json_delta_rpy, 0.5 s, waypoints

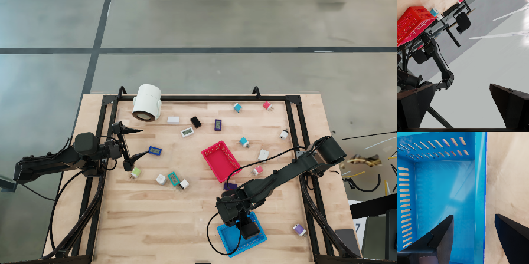R -216 -127 45, -36 11 -92, 87 39 -30, 36. L 54 228 202, 24 -97 4, 79 22 58, 80. Camera -292 21 1027, 43 0 -91, 0 -100 0

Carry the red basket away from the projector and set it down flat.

{"right": {"position": {"x": 11.3, "y": -3.9, "z": 28.9}, "rotation": {"roll": 0.1, "pitch": 0.0, "yaw": 0.0}, "grip": 0.48}, "left": {"position": {"x": 0.0, "y": 0.0, "z": -0.1}}}
